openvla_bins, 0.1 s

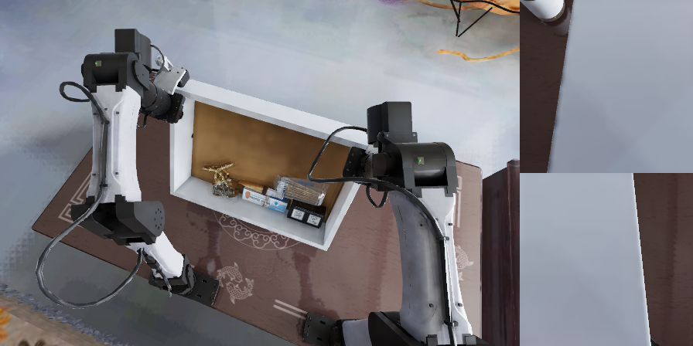R 234 -5 589, 15 3 99, 94 31 -15, 14. L -214 -154 663, 15 5 99, 94 31 -16, 14. Camera 828, 0 -42 -91

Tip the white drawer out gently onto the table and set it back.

128 128 128 128 128 128 0 128 128 128 128 128 129 0
